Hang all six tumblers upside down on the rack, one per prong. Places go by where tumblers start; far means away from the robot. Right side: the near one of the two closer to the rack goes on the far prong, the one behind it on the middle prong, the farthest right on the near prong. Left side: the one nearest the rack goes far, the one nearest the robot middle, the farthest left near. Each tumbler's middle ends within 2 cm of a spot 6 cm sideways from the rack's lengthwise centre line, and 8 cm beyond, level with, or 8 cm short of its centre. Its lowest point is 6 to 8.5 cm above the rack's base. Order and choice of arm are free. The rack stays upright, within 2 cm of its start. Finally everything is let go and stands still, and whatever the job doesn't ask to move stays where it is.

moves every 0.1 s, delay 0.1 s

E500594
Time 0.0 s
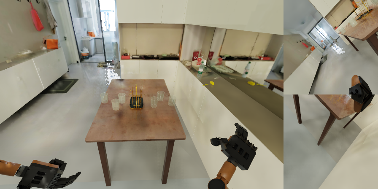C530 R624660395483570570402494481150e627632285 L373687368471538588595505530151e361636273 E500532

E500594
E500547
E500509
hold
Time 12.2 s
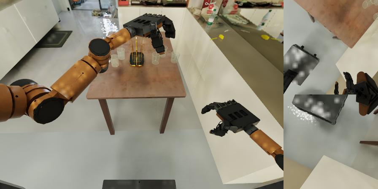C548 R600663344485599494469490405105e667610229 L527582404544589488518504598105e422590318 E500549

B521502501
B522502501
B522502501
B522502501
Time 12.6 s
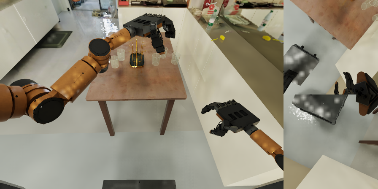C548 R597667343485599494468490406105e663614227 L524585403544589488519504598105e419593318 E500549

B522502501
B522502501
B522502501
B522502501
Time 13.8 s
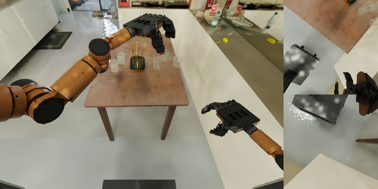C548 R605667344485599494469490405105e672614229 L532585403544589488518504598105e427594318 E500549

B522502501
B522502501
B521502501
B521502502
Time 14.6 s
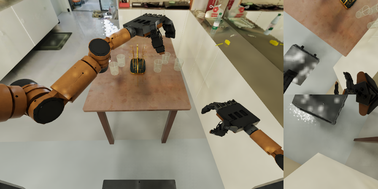C548 R603664344485599494469490406105e669611229 L530582404544589488518504598105e424590319 E500549

B522502501
B522502502
B522502502
B522502501
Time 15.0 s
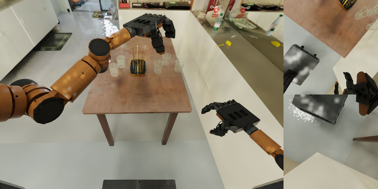C549 R597666342485599494470490405105e664613227 L524585401544589489517504598105e419593315 E500549

B522502501
B521502501
B521502501
B521502501
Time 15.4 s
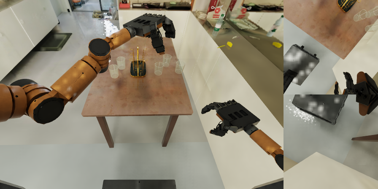C548 R600665340485599494469490406105e666612225 L527584400544589488518504598105e421592315 E500549

B521502501
B522502501
B522502501
B522502501
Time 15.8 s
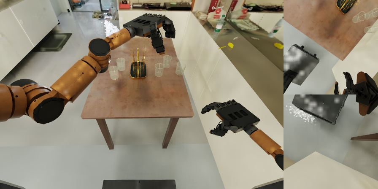C549 R599667343485599494470490405105e666614228 L525585402544589489517504598105e421593315 E500549

B522502501
B522502501
B522502501
B522502501
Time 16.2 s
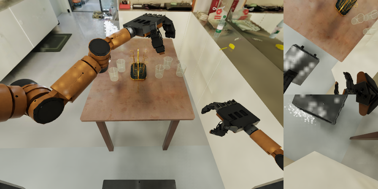C548 R596666343485599494469490406105e662613228 L523585403544589488518504598105e417593318 E500549

B521502501
B521502501
B521502501
B521502502
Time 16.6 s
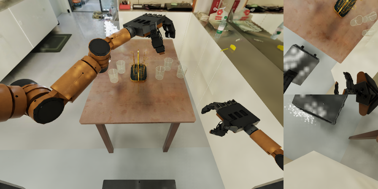C547 R605663347485599494470490405105e672610233 L531581407544589489517504598105e427589320 E500549

B522502501
B522502501
B522502501
B522502501
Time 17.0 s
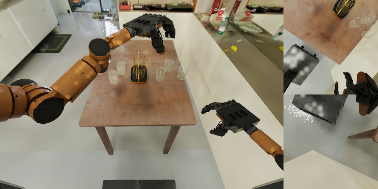C549 R603664346485599494469490405105e669611231 L530582405544589488518504598105e425590320 E500549

B522502501
B522502502
B522502502
B521502501
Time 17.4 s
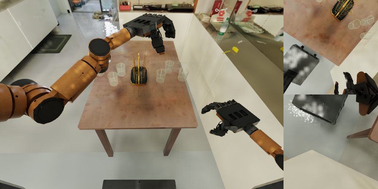C548 R601665346485599494470490405105e669612232 L527583405544589489517504598105e423591319 E500549

B521502501
B521502501
B522502501
B522502501
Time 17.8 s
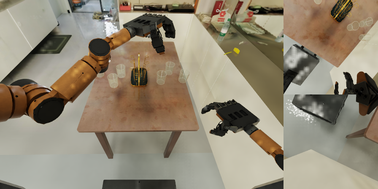C548 R596663345484599495468490406105e661610229 L524582406544589488519504598105e418590322 E500549

B522502501
B522502501
B522502501
B522502501
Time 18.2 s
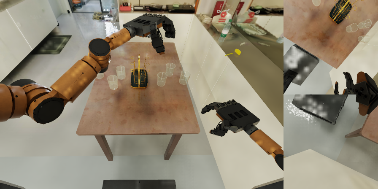C549 R602662346485599494470490405105e670609232 L528581405544589489517504598105e424589318 E500549

B522502501
B521502501
B521502502
B521502501
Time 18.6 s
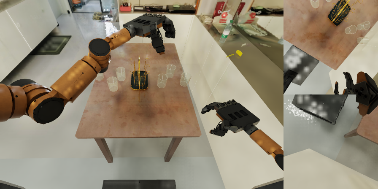C548 R596665344485599494469490405105e662612229 L523583404544589488518504598105e418591318 E500549

B521502501
B522502501
B522502501
B522502501
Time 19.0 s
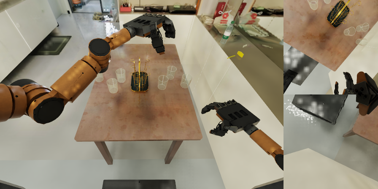C548 R602664345485599494472490405105e671611232 L527582403544589490515504599105e424590314 E500549

B522502501
B522502501
B522502501
B522502501
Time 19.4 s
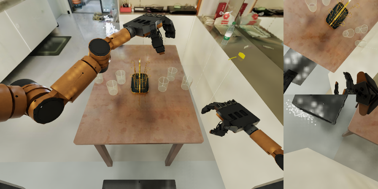C549 R600664343485599494470490405105e667611228 L526582402544589489517504598105e422590315 E500549

B522502501
B521502502
B521502502
B521502501
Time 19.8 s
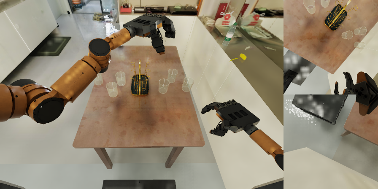C547 R602665345485599494468490406105e668612229 L530583405544589488519504598105e424591320 E500549

B522502501
B522502501
B522502501
B522502501
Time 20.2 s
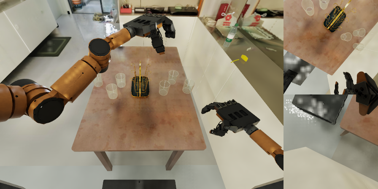C548 R600664343485599494469490406105e666610228 L527582404544589488518504598105e421590318 E500549

B517502501
B512502501
B507502501
hold
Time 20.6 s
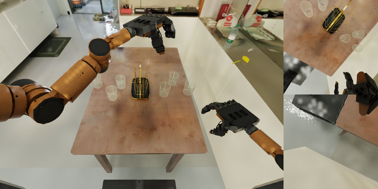C548 R602664344485599494469490406105e668611229 L529582404544589488518504598105e423590319 E500549

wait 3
B506501501
B511501500
B515501500
B519502500
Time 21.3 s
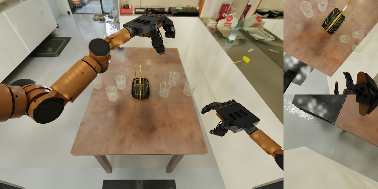C548 R602664344485599494469490406105e668611229 L529582404544589488518504598105e423590319 E500549

B520502501
B521502501
B521502500
B521501500
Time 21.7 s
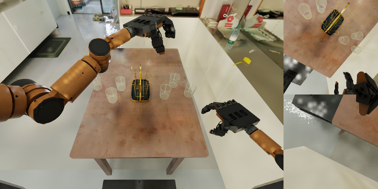C548 R600661348485599494470490405105e667608233 L526579407544589489517504598105e421587321 E500549

B520501500
B520501500
B520502500
B520502500
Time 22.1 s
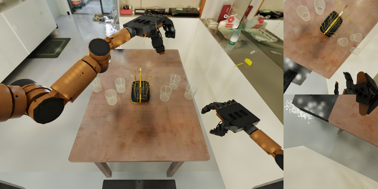C547 R603663346485599494470490405105e670610232 L529581405544589489517504599105e425589318 E500549

B521502500
B521502500
B521501500
B521501500
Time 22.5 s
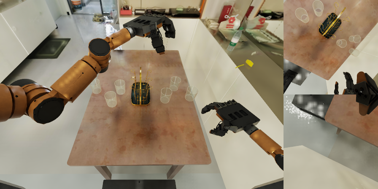C548 R599666340485599494469490406105e665613225 L526584400544589488518504598105e421592315 E500549

B521501500
B521501500
B521502500
B521502500
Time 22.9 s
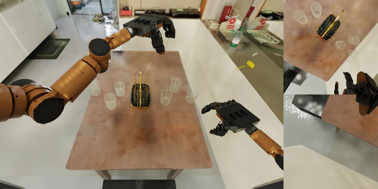C547 R597665345485599494469490405105e664612230 L523583404544589489517504598105e419591318 E500549

B521502500
B521502500
B521501500
B521501500
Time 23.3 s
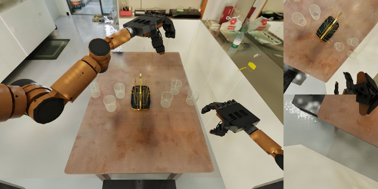C549 R603665346485599494470490405105e671612232 L529583405544589489516504599105e425592318 E500549

B521501500
B521501500
B521501500
B521502500
